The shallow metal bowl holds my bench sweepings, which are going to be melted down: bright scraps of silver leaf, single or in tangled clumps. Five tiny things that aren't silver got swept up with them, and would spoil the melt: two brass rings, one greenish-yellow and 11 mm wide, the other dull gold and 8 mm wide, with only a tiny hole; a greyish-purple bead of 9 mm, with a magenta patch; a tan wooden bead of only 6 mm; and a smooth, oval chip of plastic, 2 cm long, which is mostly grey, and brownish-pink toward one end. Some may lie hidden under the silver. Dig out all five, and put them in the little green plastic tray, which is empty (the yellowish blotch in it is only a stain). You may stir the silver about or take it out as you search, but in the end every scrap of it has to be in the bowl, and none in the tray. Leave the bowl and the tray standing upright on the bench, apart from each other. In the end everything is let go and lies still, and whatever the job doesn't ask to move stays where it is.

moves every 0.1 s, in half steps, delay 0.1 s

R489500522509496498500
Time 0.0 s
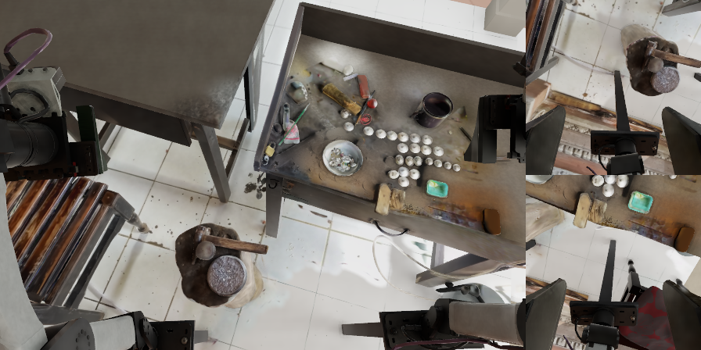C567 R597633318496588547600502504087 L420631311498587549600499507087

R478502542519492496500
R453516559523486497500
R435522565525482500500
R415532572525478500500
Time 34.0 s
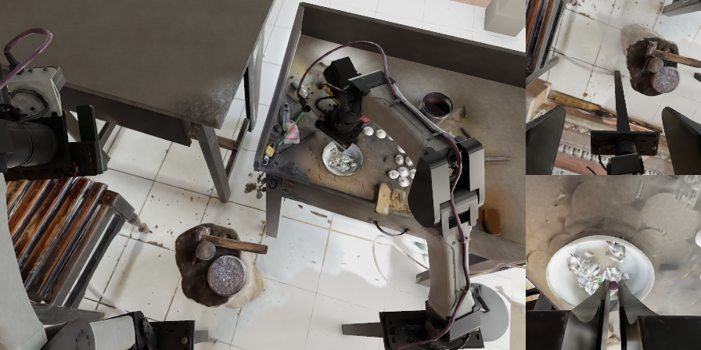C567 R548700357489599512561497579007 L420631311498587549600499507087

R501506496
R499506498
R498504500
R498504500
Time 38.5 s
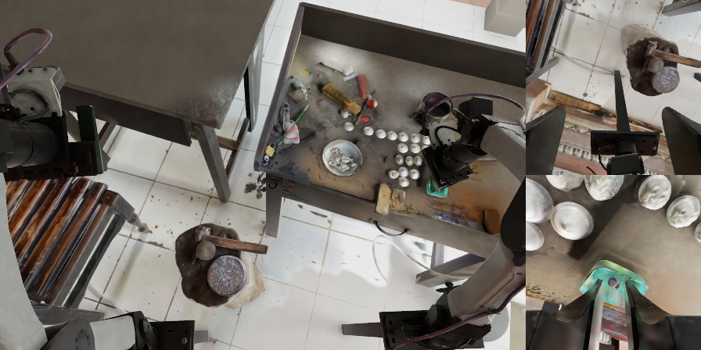C567 R609707333496599510595501530019 L420631311498587549600499507087

R493496504
R493496504
R493472504509496498500
R495452505515498497500
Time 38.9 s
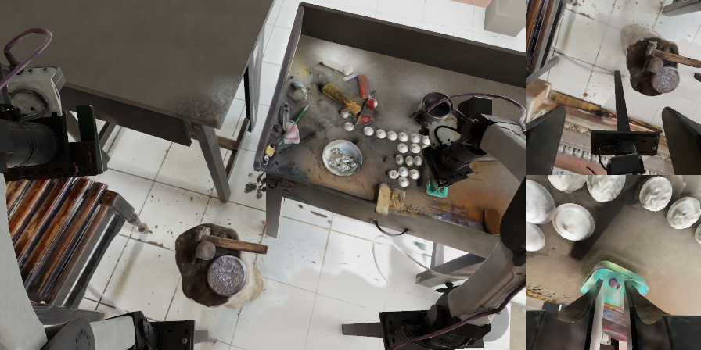C567 R608707333496599510595501530018 L420631311498587549600499507087

R489416502524492495500
R480382499534486494500
R426394509528462494500
R379428514515440495500
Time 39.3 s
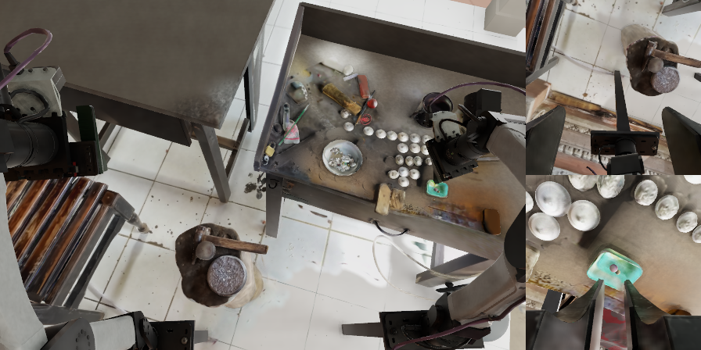C567 R606696336498597523594494533018 L420631311498587549600499507087

R345474519497424495495
R341490521491420494495
R351506528487424493495
R358518526485428492495
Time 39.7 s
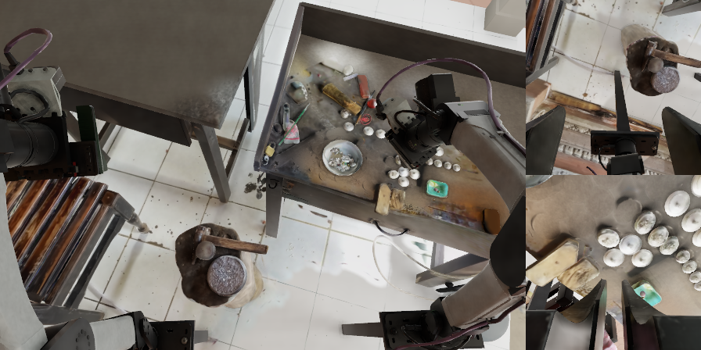C567 R580689343491596526575489566013 L420631311498587549600499507087

R376528520485436494495
R390532515485444494495
R420540508483458494495
R441546504482470496500
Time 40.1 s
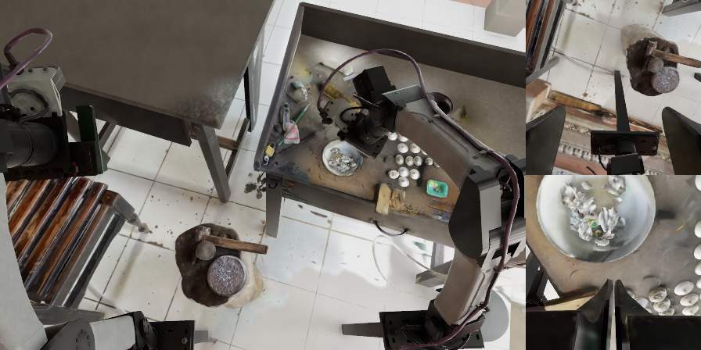C567 R558694350487597519549490586001 L420631311498587549600499507087

R473546492482482496500
R494540484482488496500
R503522480486492499500
R504508484490494500508
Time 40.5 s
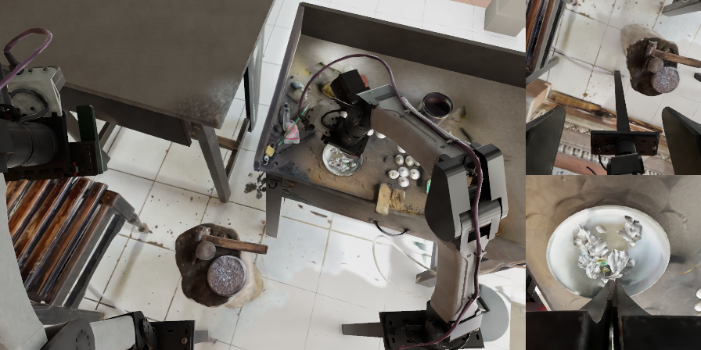C567 R552702352488598513542493591000 L420631311498587549600499507087

R504500484491494502500
R502500484491496502500
R502500482491496502500
R500500482491496502500
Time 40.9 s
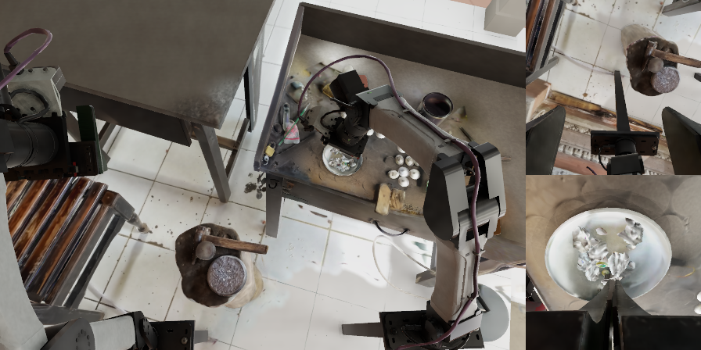C567 R552702352488599512541493591000 L420631311498587549600499507087

R502500484492496500500
R501500488494496501500
R499500494
hold
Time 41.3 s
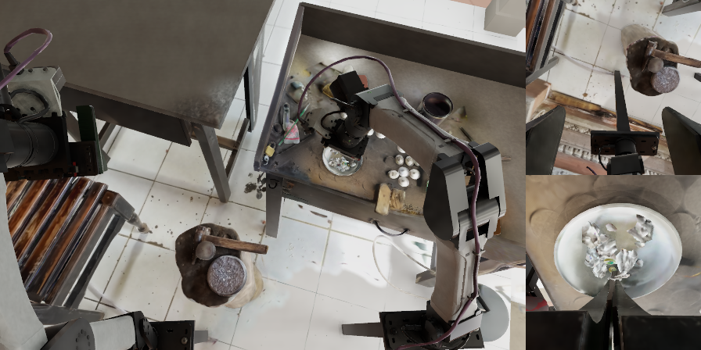C567 R552702350488599509539497592000 L420631311498587549600499507087

hold
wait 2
R500510502
R500518502497500497500
R500526502
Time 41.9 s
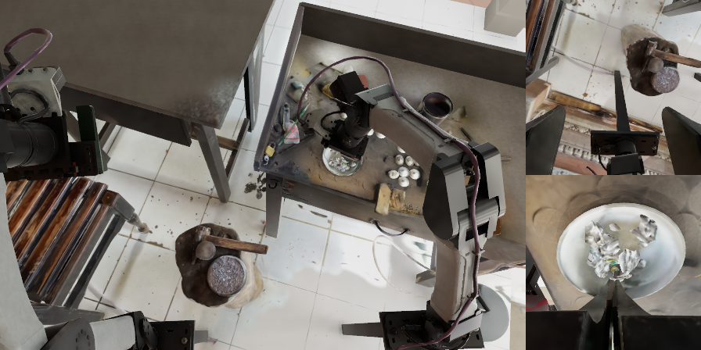C567 R552702349488599508539498592000 L420631311498587549600499507087

R500530502495502497500
R501524502
R499518504
R499508504
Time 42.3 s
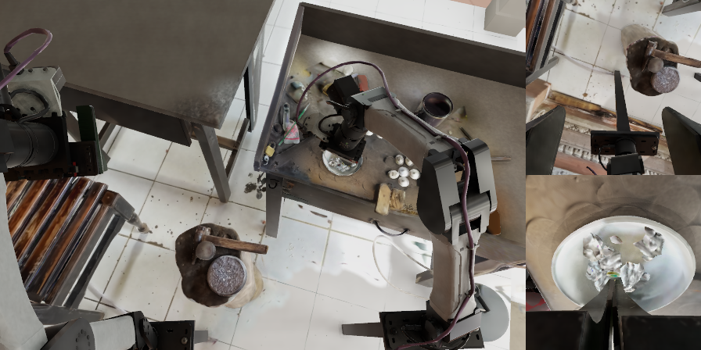C567 R552707349489599504539500592000 L420631311498587549600499507087

R499502504
R501502506
R501502506
R501502506
R499502506
R499502504
R501502504
R501502504
R501502504
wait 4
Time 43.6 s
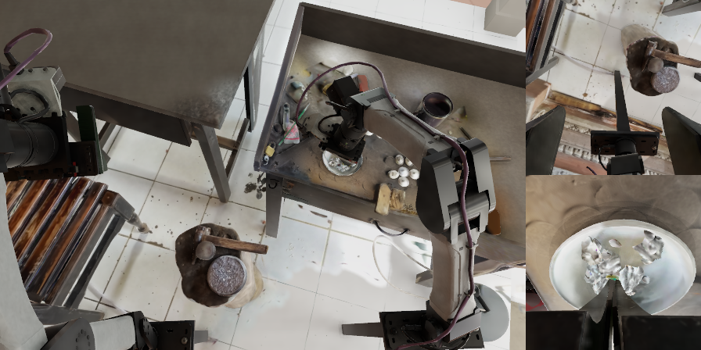C567 R552707350489599505539500592000 L420631311498587549600499507087

R503502497
R503500497
hold
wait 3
R500500500498498500527
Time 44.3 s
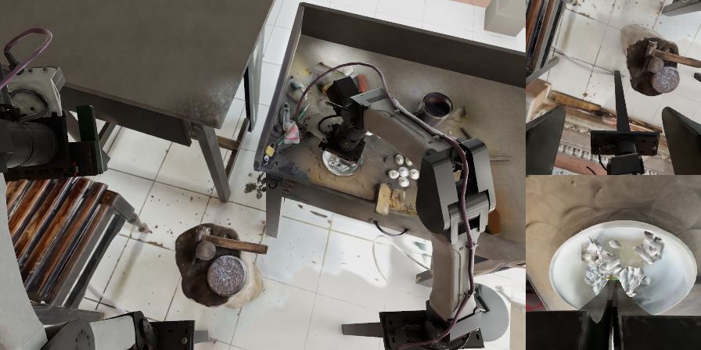C567 R552708349489599505539500592000 L420631311498587549600499507087

R500500500498498500527
R500500502500498500517
hold
hold
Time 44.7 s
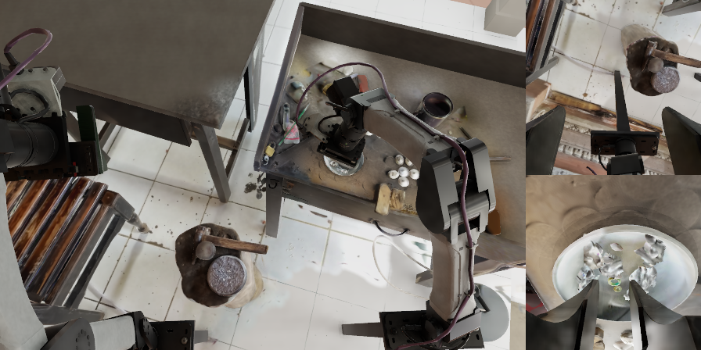C567 R552708349489599505539500592027 L420631311498587549600499507087

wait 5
R500498502500500500495
R500498502500500500495
R500496502500500500495
R500496500500500500495
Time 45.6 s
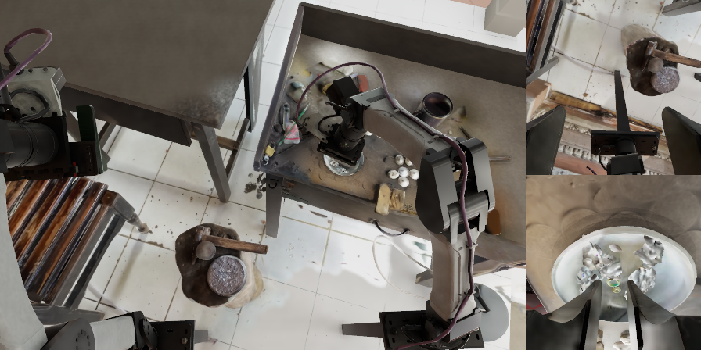C567 R552708350489599505539500592022 L420631311498587549600499507087

R500504498
R503510497496500499500
R503508497
R500508498
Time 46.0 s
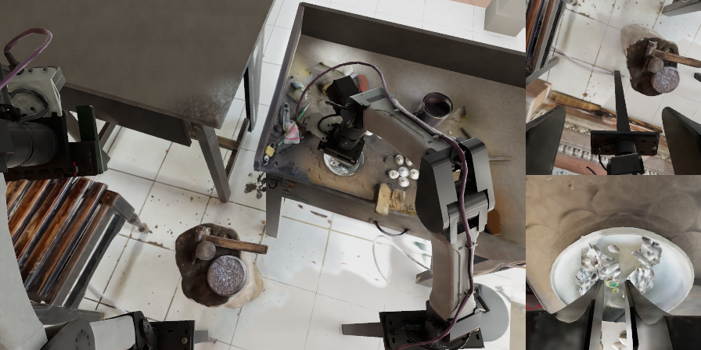C567 R552708350489599505539500592018 L420631311498587549600499507087

R501502496
R501502496
R503502495
R501504494
R501504494
R501502494
R503502497
R503502497
R501502494
R501502496
R501502494
R503502497498500500495
R503502497498500500495
